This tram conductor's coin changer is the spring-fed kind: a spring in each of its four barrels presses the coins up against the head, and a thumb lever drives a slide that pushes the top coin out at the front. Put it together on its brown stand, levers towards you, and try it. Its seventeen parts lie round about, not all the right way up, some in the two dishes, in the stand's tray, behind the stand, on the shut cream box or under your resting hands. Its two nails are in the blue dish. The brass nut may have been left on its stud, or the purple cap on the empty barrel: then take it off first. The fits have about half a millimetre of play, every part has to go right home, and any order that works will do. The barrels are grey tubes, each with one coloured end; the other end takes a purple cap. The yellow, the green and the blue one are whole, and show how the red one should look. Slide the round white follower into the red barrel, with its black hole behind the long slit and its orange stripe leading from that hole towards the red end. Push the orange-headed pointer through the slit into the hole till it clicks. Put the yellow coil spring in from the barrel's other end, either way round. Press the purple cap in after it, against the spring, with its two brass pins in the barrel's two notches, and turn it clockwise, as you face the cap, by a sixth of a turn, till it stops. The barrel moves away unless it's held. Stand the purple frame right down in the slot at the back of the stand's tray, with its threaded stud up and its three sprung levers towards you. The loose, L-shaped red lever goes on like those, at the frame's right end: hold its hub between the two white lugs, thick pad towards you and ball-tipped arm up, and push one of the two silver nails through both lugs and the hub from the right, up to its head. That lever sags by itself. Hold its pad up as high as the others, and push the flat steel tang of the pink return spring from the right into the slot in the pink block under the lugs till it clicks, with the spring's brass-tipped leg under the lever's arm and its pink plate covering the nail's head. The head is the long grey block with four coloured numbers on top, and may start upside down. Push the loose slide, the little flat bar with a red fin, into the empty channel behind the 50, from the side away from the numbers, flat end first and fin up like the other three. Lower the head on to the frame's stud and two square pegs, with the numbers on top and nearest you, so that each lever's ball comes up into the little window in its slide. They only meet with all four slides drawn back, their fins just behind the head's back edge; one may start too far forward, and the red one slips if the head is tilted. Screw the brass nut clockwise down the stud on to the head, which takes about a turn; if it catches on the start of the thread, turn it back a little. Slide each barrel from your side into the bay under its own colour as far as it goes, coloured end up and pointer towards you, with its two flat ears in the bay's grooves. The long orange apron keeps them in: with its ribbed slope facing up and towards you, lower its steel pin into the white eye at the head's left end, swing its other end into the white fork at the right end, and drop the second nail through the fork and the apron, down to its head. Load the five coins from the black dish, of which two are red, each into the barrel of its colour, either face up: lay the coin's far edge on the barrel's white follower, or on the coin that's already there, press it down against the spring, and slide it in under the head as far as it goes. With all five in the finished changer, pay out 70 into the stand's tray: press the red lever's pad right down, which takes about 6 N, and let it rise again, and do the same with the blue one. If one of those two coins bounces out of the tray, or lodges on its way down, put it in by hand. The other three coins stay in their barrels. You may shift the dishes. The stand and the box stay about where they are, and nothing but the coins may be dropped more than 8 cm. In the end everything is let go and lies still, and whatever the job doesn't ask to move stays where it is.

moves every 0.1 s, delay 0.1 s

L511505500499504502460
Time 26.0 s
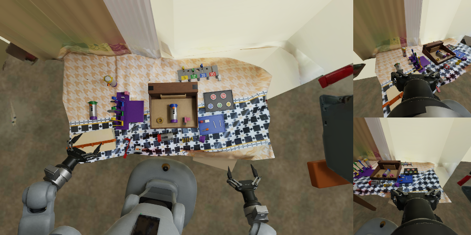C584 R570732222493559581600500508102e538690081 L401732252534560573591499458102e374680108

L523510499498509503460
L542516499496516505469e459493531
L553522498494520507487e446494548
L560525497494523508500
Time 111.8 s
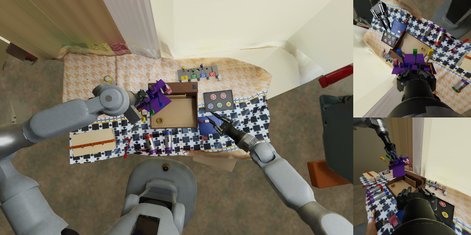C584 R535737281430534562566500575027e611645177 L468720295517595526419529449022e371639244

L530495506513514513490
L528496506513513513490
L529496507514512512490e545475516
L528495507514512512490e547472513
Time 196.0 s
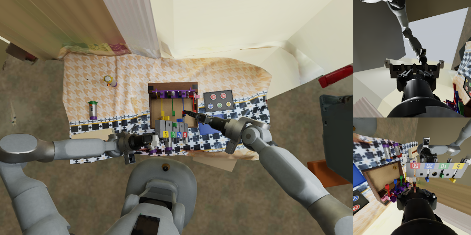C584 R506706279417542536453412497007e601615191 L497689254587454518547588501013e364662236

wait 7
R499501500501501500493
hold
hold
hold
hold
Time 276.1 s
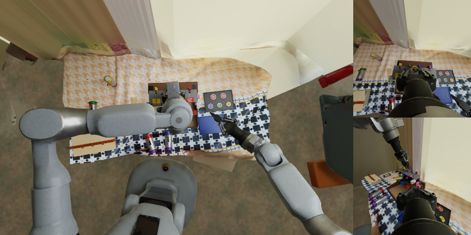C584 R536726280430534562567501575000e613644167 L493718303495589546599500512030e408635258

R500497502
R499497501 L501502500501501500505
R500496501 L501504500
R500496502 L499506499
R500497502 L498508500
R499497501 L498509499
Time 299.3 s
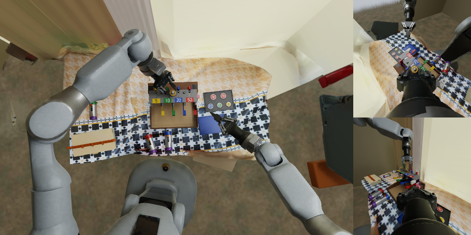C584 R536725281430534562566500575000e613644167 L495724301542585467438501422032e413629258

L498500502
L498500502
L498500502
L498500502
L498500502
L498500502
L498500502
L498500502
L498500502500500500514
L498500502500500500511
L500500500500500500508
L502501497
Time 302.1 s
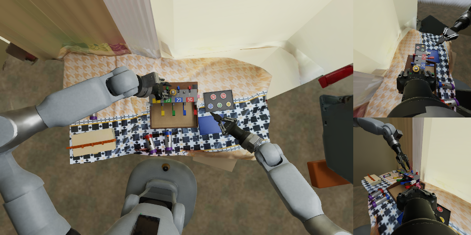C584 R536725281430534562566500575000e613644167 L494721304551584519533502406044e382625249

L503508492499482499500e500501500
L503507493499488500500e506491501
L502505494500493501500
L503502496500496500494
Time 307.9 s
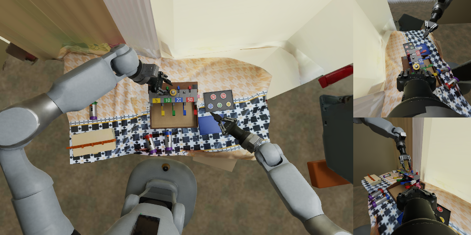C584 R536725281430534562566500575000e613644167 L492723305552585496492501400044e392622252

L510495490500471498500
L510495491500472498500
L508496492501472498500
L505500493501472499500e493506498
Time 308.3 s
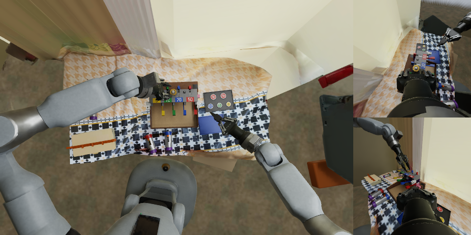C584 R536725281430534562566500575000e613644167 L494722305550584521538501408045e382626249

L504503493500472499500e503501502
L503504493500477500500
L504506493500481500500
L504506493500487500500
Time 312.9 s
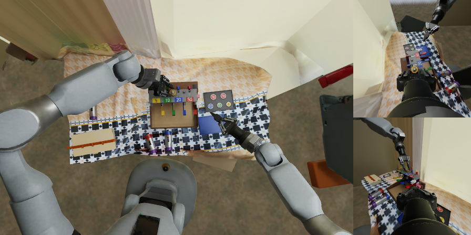C584 R536725281430534562566500575000e613644167 L496724302553584491482502402031e399617253

L497502500499510500500
L497502500499512500500
L497502500500512501500
L497502501500512501500
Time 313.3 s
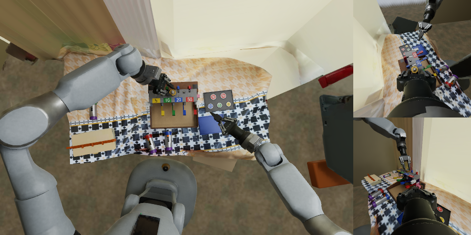C584 R536725281430534562566500575000e613644167 L496724302551584482465502406031e404619254

L497502501500512501500
L497502501500512501500
L497502501500507501500e506511503
L497502501e499508502
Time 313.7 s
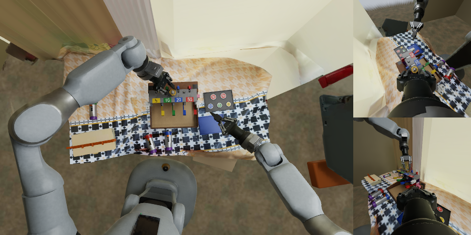C584 R536725281430534562566500575000e613644167 L495724301547584474451501413031e409621256

L498502501
L497502501
L497502501
L497502501
L497502501
L497502501
L497502501
L497502501
L497502501
L497502501
L497502501
L497502501500499501514
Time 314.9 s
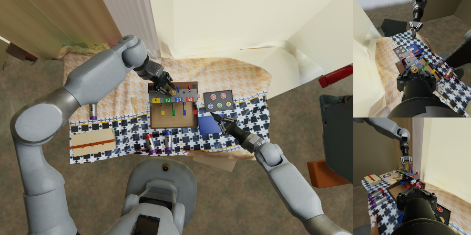C584 R536725281430534562566500575000e613644167 L495724301548584474451501413031e408623256

L497502501500499501513
L501500498499500499509
L503499496
L503499495
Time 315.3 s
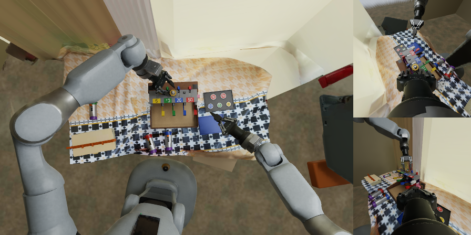C584 R536725281430534562566500575000e613644167 L494725303547585476452502412042e407622256

L503499495
L503499495
L503499495
L503499494
L502497495498493499500
L501494496498485499500
L501492494498477499500
L503492491498472499500
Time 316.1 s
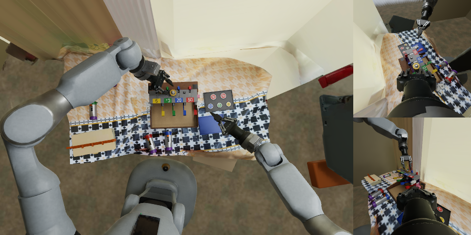C584 R536725281430534562566500575000e613644167 L492724305551585487474501403043e400620254

L505493488498471499500
L508493487499472499500e465503490
L510494488499472498500e470508492
L512494489499472497500
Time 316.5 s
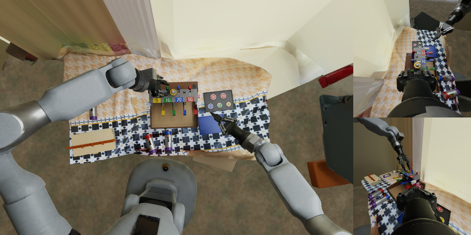C584 R536725281430534562566500575000e613644167 L491724305551585511521500402044e387619250

L512494490500472498500
L512494491501472498500
L511497491501473498500e506499502
L511499492500473497500e515495505
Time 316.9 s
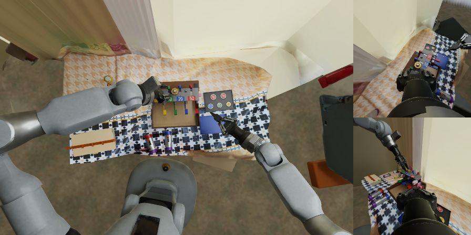C584 R536725281430534562566500575000e613644167 L491724304541585533562500422045e384622249

L508501495501477499500
L506502497501481499500
L505502499500486499500
L504501499500491499500
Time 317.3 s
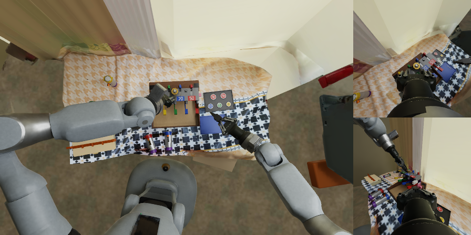C584 R536725281430534562566500575000e613644167 L493725303531584544582499443045e389622251

L503500500500495499500
L502500498
L502500498
L502500498
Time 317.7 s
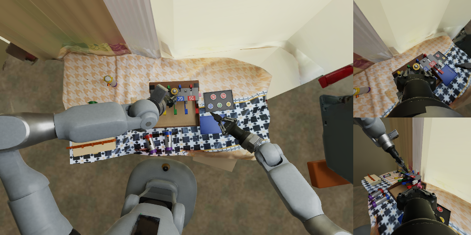C584 R536725281430534562566500575000e613644167 L493725304529584545585499447045e390622252

L502500498
L502500498
L502500498
L501500499
hold
hold
L501500498
L501500498
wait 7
L502500501500496500500
L503499501500491500500
L504499502500490501500
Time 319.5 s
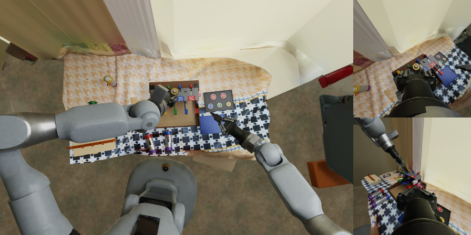C584 R536725281430534562566500575000e613644167 L494725304526584547588499453044e392623252

L504499502501490501500
L504499503501490500500
L504499502500490500500e510511505
L504499503500490500500e510514505
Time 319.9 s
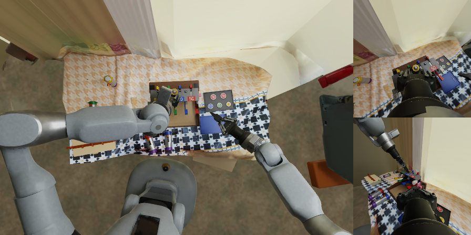C584 R536725281430534562566500575000e613644167 L494725304517584551594500467044e398624254

L505499502500490499500
L504499501500494499495
L503499500500498500495
L501499501500500500490
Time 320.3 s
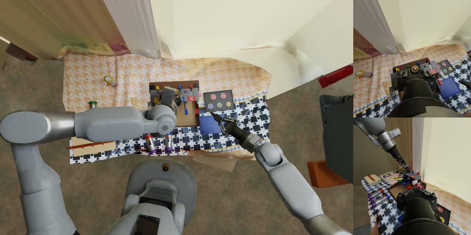C584 R536725281430534562566500575000e613644167 L495725305513584552597500476040e401627256

L502499500500500500490
L502499500500500500490
L500499501500500500490
L500499502500500500490
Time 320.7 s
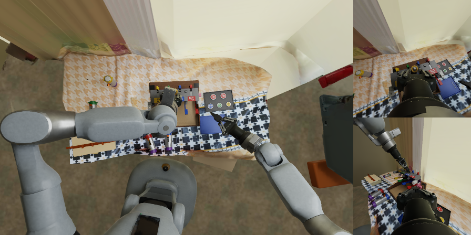C584 R536725281430534562566500575000e613644167 L496725304513584552597500476032e401627256

L500499501500500500495
L500499501500500500495
L500499501501508500495
L500499500501517500505
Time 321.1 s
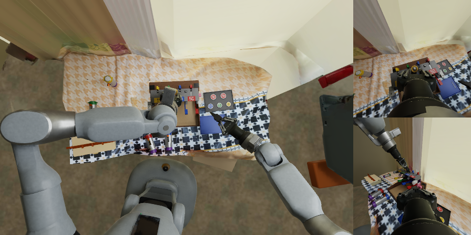C584 R536725281430534562566500575000e613644167 L496725305515584552596500471032e399627255

L499500499500519500500e474505494
L500500498500519500500e475506494
L500500499500519499500
L499499498500519499500
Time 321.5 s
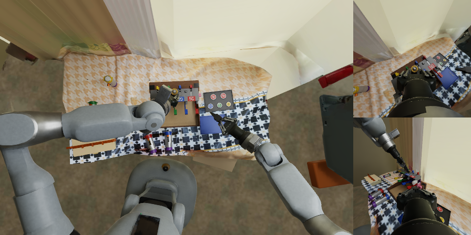C584 R536725281430534562566500575000e613644167 L496725304530584546583500444032e391628253

L499499498499519500500
L499499498499519501500
L499499498500519500500e494484495
L498499498500519500500e498481495
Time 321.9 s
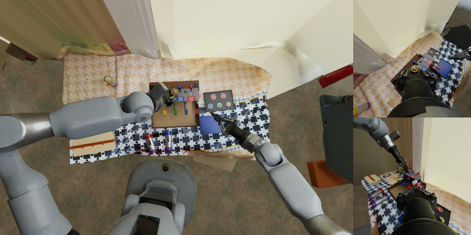C584 R536725281430534562566500575000e613644167 L496725304542583535564500423033e385626251

L497499498499519501500
L498499498499519500500
L498499498499518500500
L497499498499518500500e511480499
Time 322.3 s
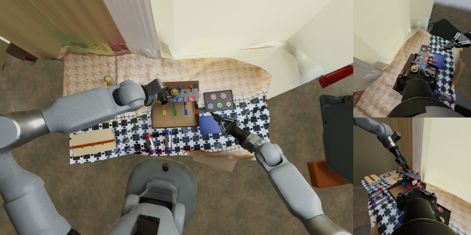C584 R536725281430534562566500575000e613644167 L496725303551583522539500408033e386621250

L498499499500519500500e516479501
L497499500500520501500
L497499500500519501500
L497499500500518501500
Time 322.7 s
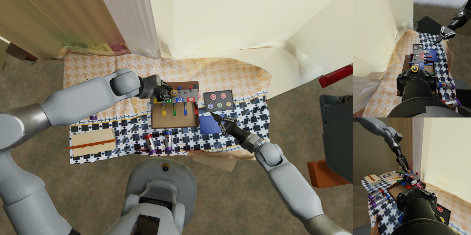C584 R536725281430534562566500575000e613644167 L496725302555583507511501401033e390617250

L498499501499510500500
L498499502
L499499502
hold
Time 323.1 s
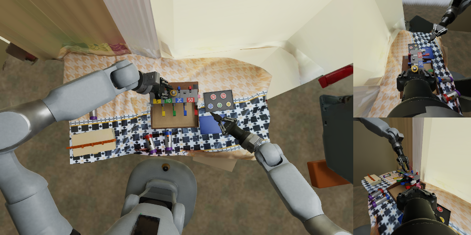C584 R536725281430534562566500575000e613644167 L496725302555583501502500400033e393617251

hold
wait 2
L499500501501500501514
L499500501501500501511
L500499500500500500507
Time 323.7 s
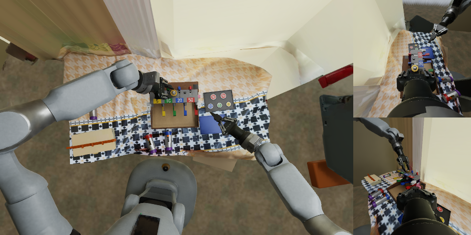C584 R536725281430534562566500575000e613644167 L495725303555584502502500400042e392617251

hold
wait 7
L501500499500494500500
L501500499500487501500
L502498497501486501500
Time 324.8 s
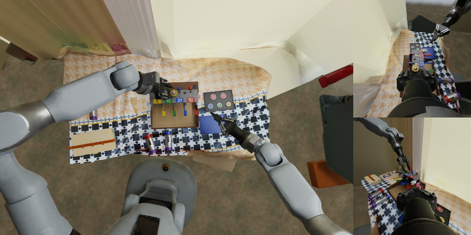C584 R536725281430534562566500575000e613644167 L495725303554584507512500401042e391617251

L503498496501486500500
L502498496500492500493
L501499496500499500493e502495499
L500499500500500500486e503495500
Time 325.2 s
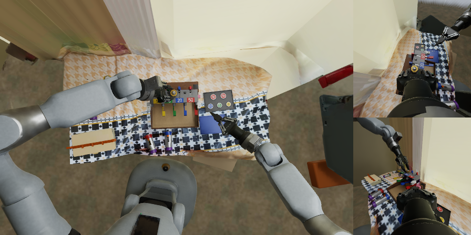C584 R536725281430534562566500575000e613644167 L496724302553584514524501403037e389616250

L500500500500500500486
L500501500500500500486
L500501500500500500486
L500500500500500500493
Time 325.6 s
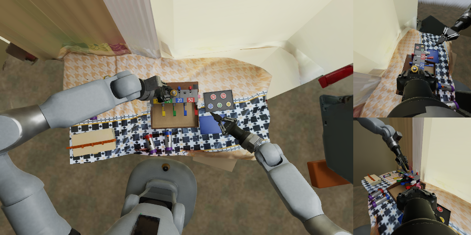C584 R536725281430534562566500575000e613644167 L496724302553584514524501403030e389615249

L500500500500500500493
L500501500500507500493
L500501500500514500490
L499501500500515501490
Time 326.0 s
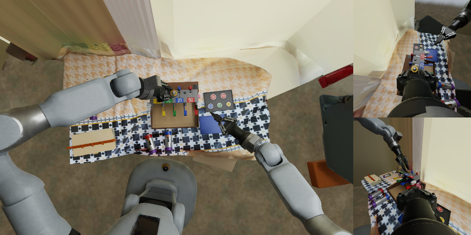C584 R536725281430534562566500575000e613644167 L496724302554584509514501401030e391615250

L499501501500515501490
L500501500500515500490
L499501501499515500490
L499501501499515501490
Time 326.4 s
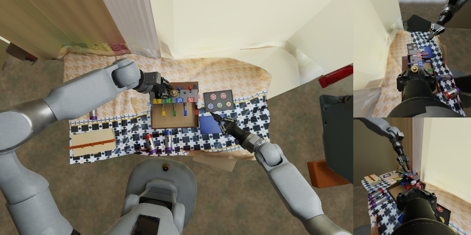C584 R536725281430534562566500575000e613644167 L496724302554584496491501400030e396616252

L499501501500515501490
L499501501500515500490
L499501501500515500490
L499501501500508501490
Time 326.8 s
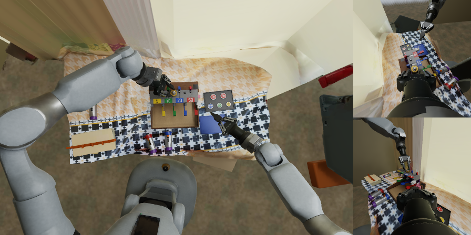C584 R536725281430534562566500575000e613644167 L496724301551584484468501405030e402617254

hold
Le497505501
Le497505501
hold
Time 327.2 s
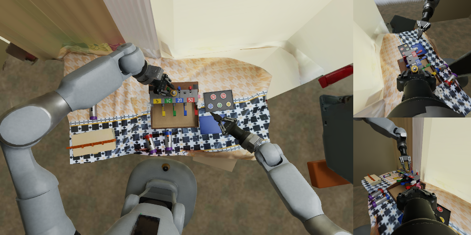C584 R536725281430534562566500575000e613644167 L496724301550585483467501406030e404619254

hold
hold
L500501500500505500504
L500501500500511500500
L499501501500513501500
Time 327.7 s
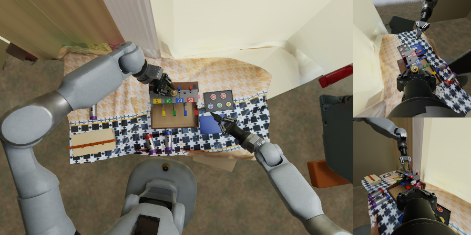C584 R536725281430534562566500575000e613644167 L496724301549585479459501409030e405620255

L499501501500512501500
L499501501500512500500
L499501501500513500500
L499501501500513501500
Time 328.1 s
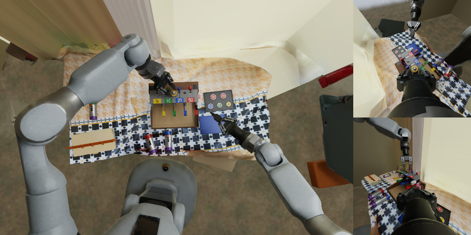C584 R536725281430534562566500575000e613644167 L496724301544585470443501418030e413624257

L499501502500512501500
L499501501500512501500e516516503
L499501501500512501500e517517502
L499500501500507500500
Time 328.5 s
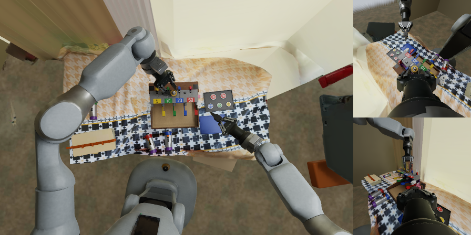C584 R536725281430534562566500575000e613644167 L496724301537585463429500430030e419629258

hold
hold
hold
L499501500500500500514
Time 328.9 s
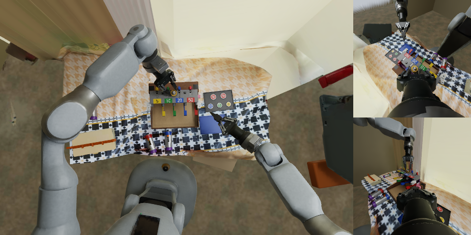C584 R536725281430534562566500575000e613644167 L496724301537585462428501431030e421631258

L500501500500500500510
L500500500500500500507
hold
hold
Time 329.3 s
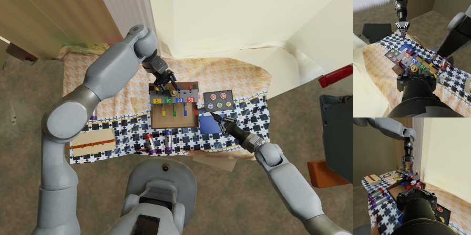C584 R536725281430534562566500575000e613644167 L495725301537585462428500431039e419630258

hold
L502498501500492500500
L502498501500485499500
L500497498500483499500
L500499495500483500500
L502499494500483500500
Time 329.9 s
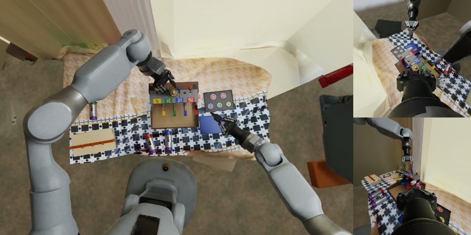C584 R536725281430534562566500575000e613644167 L495724303545585473447501415039e410626257

L502499494499483499500
L502499495499483499500e472497495
L501500496500483500500e473499495
L503500495500484499500
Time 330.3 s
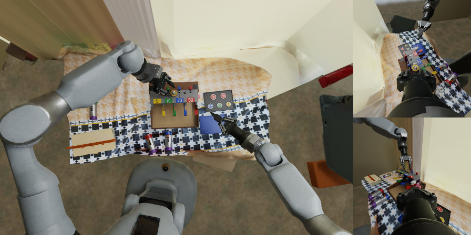C584 R536725281430534562566500575000e613644167 L495724303551585486472501404039e399622254

L503500495500484499500
L502500496499483499500
L503500496500483499500
L502500496500491500500
